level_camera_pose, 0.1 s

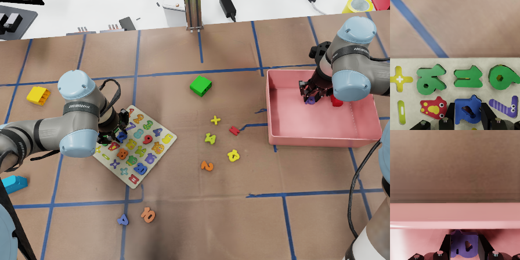R 361 791 464, -1 100 0, 100 1 -7, 33. L -309 789 337, 1 100 0, 60 -1 80, 33. Camera 808, -6 91 41, 100 6 0
R590698366499600500600501493033 L423697334501600500560499580033

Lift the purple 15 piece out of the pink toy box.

R588690365497600496600503493000 L423697334501600500560499580048
